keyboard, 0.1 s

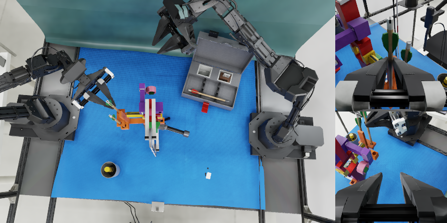R -22 641 367, -73 56 -40, -48 -1 88, 26. L -168 729 209, 72 25 -64, -67 6 -74, 5. Camera 1047, 1 97 25, 100 -1 0

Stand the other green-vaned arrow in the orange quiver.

L> f1 x5
